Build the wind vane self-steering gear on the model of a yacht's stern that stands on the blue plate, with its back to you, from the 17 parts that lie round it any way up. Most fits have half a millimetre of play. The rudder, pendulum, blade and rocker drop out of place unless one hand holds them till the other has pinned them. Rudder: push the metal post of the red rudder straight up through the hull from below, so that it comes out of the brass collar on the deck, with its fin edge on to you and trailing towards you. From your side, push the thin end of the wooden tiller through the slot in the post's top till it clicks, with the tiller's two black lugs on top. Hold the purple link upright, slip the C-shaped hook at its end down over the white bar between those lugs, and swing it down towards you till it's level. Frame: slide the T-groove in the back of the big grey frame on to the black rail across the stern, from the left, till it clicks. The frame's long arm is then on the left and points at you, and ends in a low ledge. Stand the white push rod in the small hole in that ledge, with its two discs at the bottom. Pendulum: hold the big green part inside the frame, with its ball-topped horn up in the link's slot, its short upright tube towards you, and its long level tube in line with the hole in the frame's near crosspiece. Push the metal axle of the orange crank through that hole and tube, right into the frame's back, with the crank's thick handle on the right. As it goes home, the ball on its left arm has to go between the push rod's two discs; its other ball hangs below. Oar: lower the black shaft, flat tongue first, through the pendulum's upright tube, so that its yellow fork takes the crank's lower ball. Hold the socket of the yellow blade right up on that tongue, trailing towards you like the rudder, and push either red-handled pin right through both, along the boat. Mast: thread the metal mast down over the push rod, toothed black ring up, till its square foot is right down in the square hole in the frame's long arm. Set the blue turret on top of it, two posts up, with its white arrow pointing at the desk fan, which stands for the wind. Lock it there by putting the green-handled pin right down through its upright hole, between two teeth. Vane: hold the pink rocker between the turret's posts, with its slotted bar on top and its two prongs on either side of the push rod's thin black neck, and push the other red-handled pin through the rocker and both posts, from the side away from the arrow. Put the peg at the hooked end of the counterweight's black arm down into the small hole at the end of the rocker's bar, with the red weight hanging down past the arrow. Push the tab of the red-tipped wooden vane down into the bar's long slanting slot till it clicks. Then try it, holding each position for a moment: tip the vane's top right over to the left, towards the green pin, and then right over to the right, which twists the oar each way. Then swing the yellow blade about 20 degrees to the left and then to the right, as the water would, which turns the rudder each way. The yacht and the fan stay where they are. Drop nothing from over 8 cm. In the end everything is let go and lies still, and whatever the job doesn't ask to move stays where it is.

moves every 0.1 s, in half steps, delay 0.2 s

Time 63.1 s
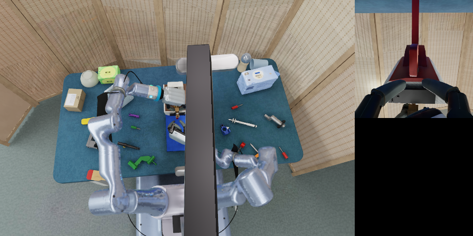C568 R499773357498509600400500498021e596737295 L500754363504598481600496505017e440685319

L496502521508496502490
L497502518505496501490
L498502515
L498502515
L498502513
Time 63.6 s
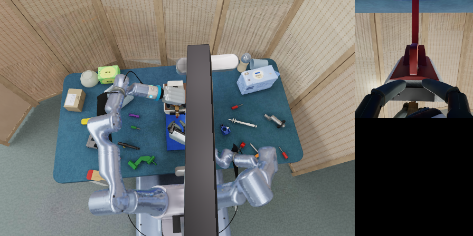C568 R499773357498509600400500498021e596737295 L499754365504599484600496505017e440684319

L498502513
L498502513
L498502513
L498502513
L497502511
L497502511
L499502510
L499502510
L499502510
L498502508
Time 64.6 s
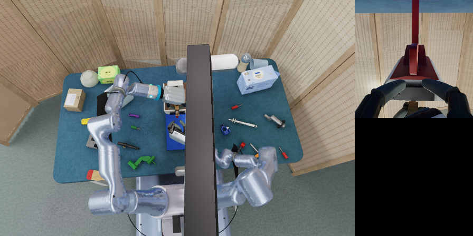C568 R499773357498509600400500498021e596737295 L499754365504599484600497506017e440684319

L498502508
L498502508
L498502508
L498502508
L498502508
L498502508
L498502508
L499502503
L499502498
L499502494
L499502491
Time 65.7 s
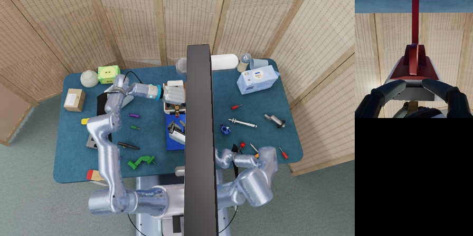C568 R499773357498509600400500498021e596737295 L499754366504599485600496506017e439683319

L500502488
L499502487
L500502484
L500502481
L501502483
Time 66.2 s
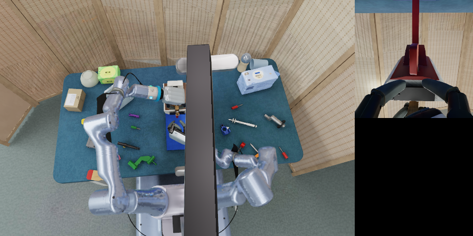C568 R499773357498509600400500498021e596737295 L499754365504599487600497508017e438680318

L502502485
L502502485
L502502485
L502502485
L503502486
L503502486
L503502486
L503502486
L503502486
L503502486
L502502487
L502502487
L502502487
L503502489
L502500492
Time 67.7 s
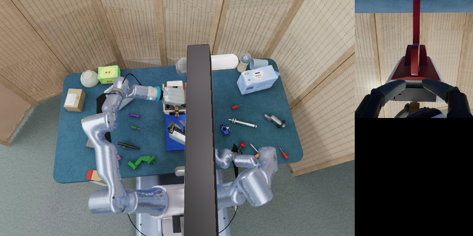C568 R499773357498509600400500498021e596737295 L499754365504599487600497508017e438679318

hold
hold
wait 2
L501500502500500500517
L501500502500500500517
L501502502500500500512
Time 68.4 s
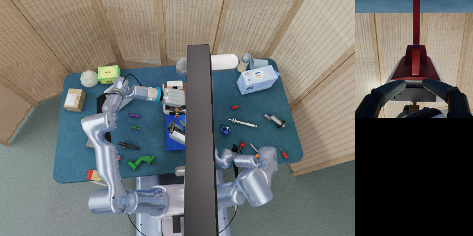C568 R499773357498509600400500498021e596737295 L499754363504599486600497507017e438678318

hold
hold
hold
L500500493
L502500487
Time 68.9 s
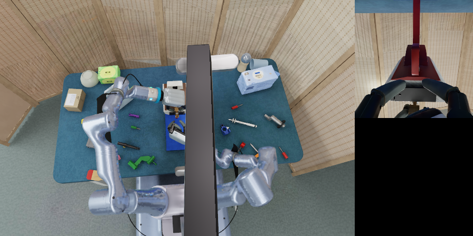C568 R499773357498509600400500498022e596737295 L499755363504599485600497507021e438679318

L502500487
L501496495
L501498495
L503498493
L504500491
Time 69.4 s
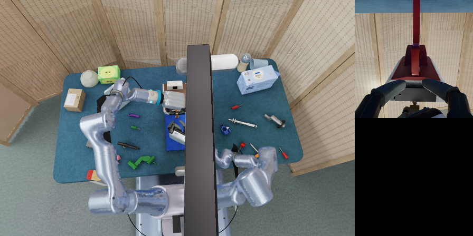C568 R499773357498509600400500498022e596737295 L499755360504599485600497506021e437676317

L502498496500500500476
L501496502500500500476
L501498502502500499489
L501498502502500499489
L501498502500500500489
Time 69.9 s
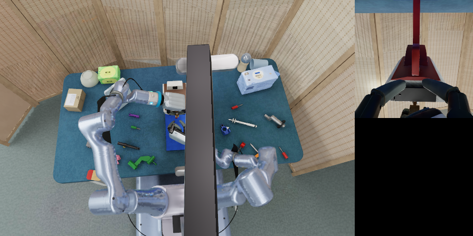C568 R499773357498509600400500498022e596737295 L500756358503599485600497506017e436675317

L502496503
hold
hold
hold
L500498504
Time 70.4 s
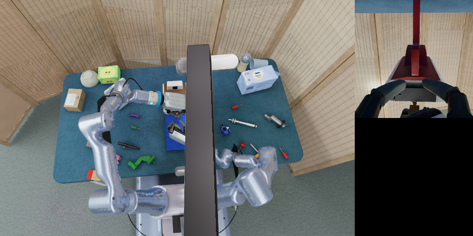C568 R499773357498509600400500498022e596737295 L500756358503599485600498506017e436675317

L501498509
L500500512
L500500512
L500498512
L500498512
L501500509
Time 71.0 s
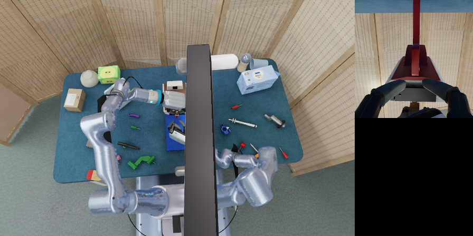C568 R499773357498509600400500498022e596737295 L499756360503599485600498506017e437677317

L500500504
hold
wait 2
L500498504
L501498509
L500498512
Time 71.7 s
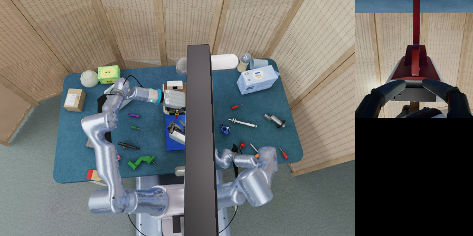C568 R499773357498509600400500498022e596737295 L499756361503599485600498506017e438678318

L499500510
L499500510
L501498509
L499498505
L500500504
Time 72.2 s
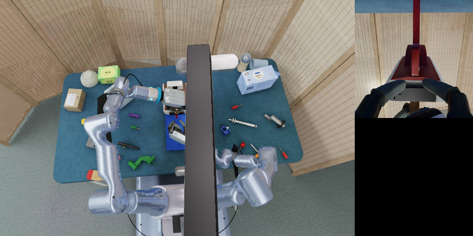C568 R499773357498509600400500498022e596737295 L499756363503599484600498506017e438680318

L500500504
L500498504
L500498504
L500498504
L500498504
L500500504
L500500504
L500498504
L500498504
L500500504
L500500504
L499498503502498499529
L499498503502498499529
L499498503500498500517
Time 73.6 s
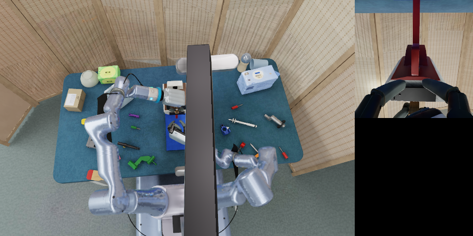C568 R499773357498509600400500498022e596737295 L499756363503599485600497506017e439681318

L496506493498502501505
L498506492
L499504494
L498502497
L497494499498502501500
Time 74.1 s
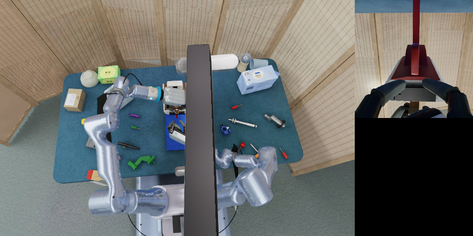C568 R499773357498509600400500498022e596737295 L500755364504599486600497507033e438681318

L499486498
L500478500
L499468503
L498454508
L497446511
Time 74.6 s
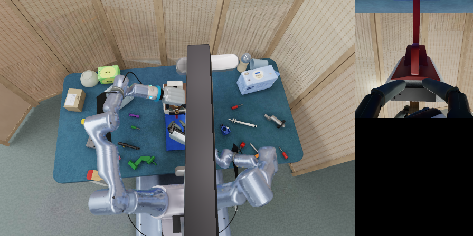C568 R499773357498509600400500498022e596737295 L499752364504599484600497506033e439679318

L498464508
L499488503
hold
hold
hold
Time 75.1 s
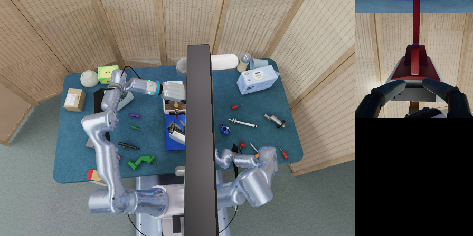C568 R499773357498509600400500498022e596737295 L499745365504599484600497506033e439676318

hold
R529496494494506509500 L496496509505500490500
R557494486487510517500 L492494517512500477500
R555496487489508516500 L489496513507498477500
R555496490488510519500 L494498513509494476500
R561494493482514525500 L498494520516492469500
R564494494479514527500 L491496524515484467500
R562492495479514527500 L491494524514482468500
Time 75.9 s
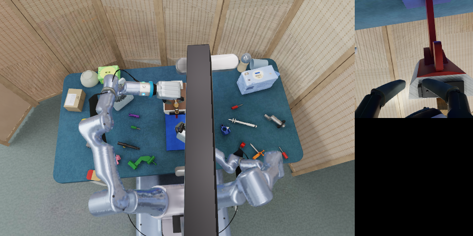C568 R511772354504521598401485507022e601736289 L497743369521598496598479505033e432683317

R558494495479516527500 L489496528513478471500
R556496496479516527500 L486498532514474473500
R553496496479514527500 L481504530512470477500
R553494498481514526500 L478506532511466479500
R550494498479516527500e517496462 L473508533508464483500
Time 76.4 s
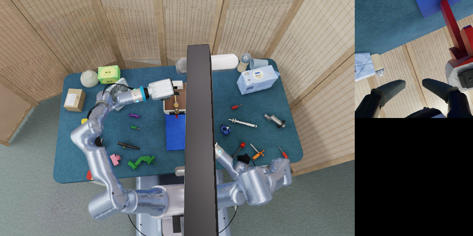C568 R526771353508541591410465524022e607734281 L494742376544588517587454516033e422690314

R550496498479516527500e517494459 L469512533506464487500
R551496499481516526500 L463518532504462491500
R551494499481516526500 L459524529502460492500
R550494498480516529500 L458530523498460497500
R550494498479516527500 L457534522497460499500
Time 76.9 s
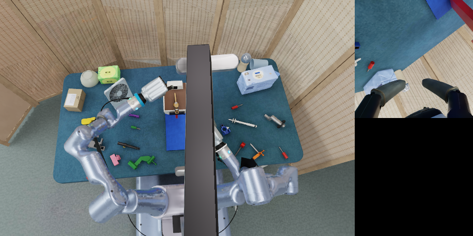C568 R538770352506559580424450543022e611732273 L487745385543581540573442536033e413696309

R550494498479514527500 L455540518494462501496
R548494499479514527500 L453546515490462503500
R551496499481516526500 L450550510490462506500
R551496499479516527500 L451552504488464507500
R551494499480514524500 L452556499485466509496
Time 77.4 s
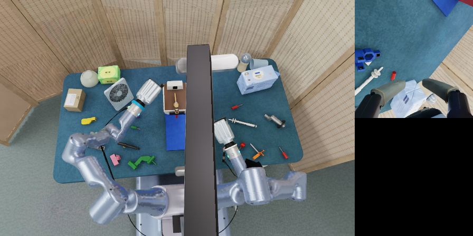C568 R550769351498574567445444562022e616727267 L475754390523582552559446560033e407702303

R550494498480514524500 L453556496483468510500
R534498498488510514500e510482475 L472538496489480505500
R534498498488510514500e509482476 L471538492489482505500
R538496498483510522500 L460546489487478513500
R535496500488508514500 L470540490486482508500
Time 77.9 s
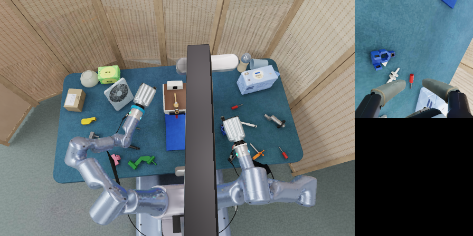C568 R561768351489583555464445576022e620721262 L463766390502588547547458578032e407707302

R537498499488508512500 L476540487486484508494
R540496497485510521500 L465548484484480512494
R541496498486510516500 L471546483485484509500
R541496498487510513500 L472546482485486509500
R546496498485510518500 L466552479482484513500
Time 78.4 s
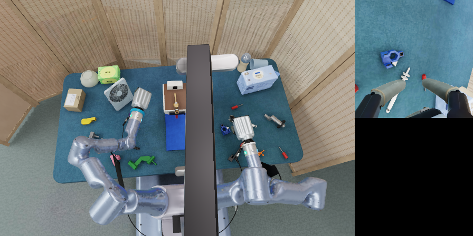C568 R570768350478587545479451585022e623713260 L454777387484592535537473589025e409708303

R546496498487510517500 L469550479482486513500
R550496498488508514500e510458485 L469550479484488512500
R556494496486508516500 L466554479483488510500e510516501
R561496496487510513500 L465556477483488510500
R541498498491506505500 L479538485487492506500
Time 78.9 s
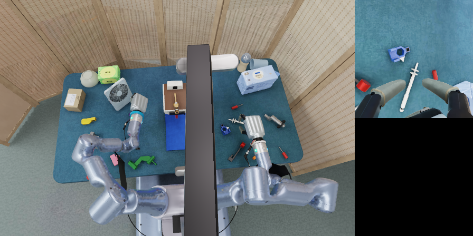C568 R580766349467587537494459591022e626704258 L445789382470593520528489595025e413709305

R518500499 L485532490492496502500
R504500500 L487530494495498503500
L486532492495498503500
L489528493
L490524495496498500500
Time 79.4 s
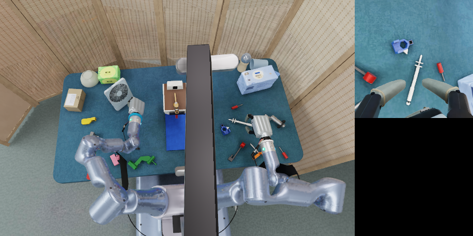C568 R586766349464587533499464593022e627698257 L439797380464593510524498597025e414712305

L492520495
L495516496
L495516496498500501500
L492516495
L494516494497500502500
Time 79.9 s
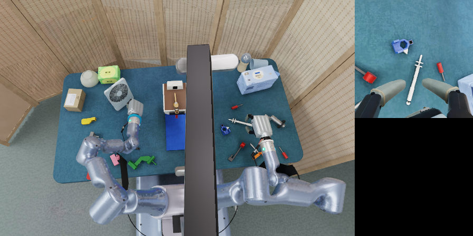C568 R587766349464587533499464593022e627698257 L437802379463592508523500597025e415714305

L497512495
L501506497
L503504498
hold
hold
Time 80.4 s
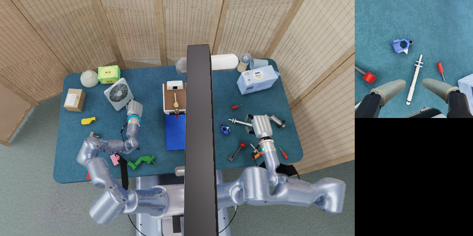C568 R587766349464587533499464593022e627698257 L435804379462592507523502597025e415715304

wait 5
L497514502
L494524501
L495528499499500498500
L497520499
L496514500
L496514500
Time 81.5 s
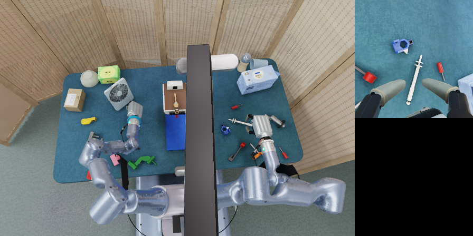C568 R587766349464587533499464593022e627698257 L435808379462592507522502597025e417718303

L493514500
L495512499
L495512499
L495514499
L497510499
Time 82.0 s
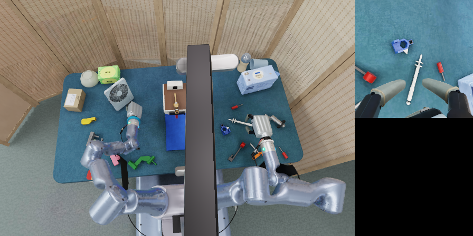C568 R587766349464587533499464593022e627698257 L434811379463592507522502597025e417720303

L499504498500500500479
L498504497500498500479
hold
hold
hold
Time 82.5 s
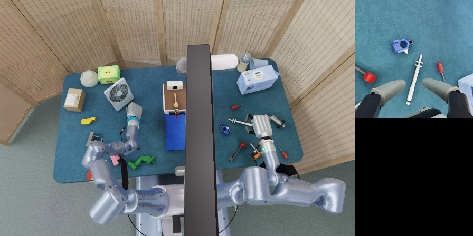C568 R587766349464587533499464593022e627698257 L433812379462592507522502597009e418721302

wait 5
R471504494499494498500 L508486493498500497496
R442506489498486497500 L513472487497500495496
R419506486499482498500 L515458491499500494496
R449504493500488500500 L505468501
R448504492498486501500 L518474491498498489496
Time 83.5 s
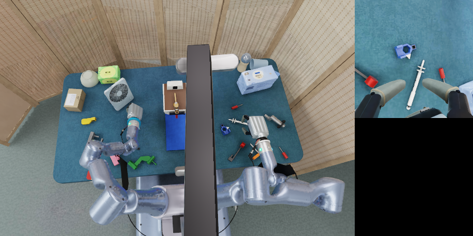C568 R580767348465589531492465593022e627699258 L435810376465594504522504597009e416719302

R437506489497480495500 L532472476496498482496
R419506486497474495500 L536466471495498480496
R448502492499484498500e499512505 L515476486497496488496
R448502492498482497500e500510507 L518484487496496486496
R435504490499476494500 L526486477493496481496
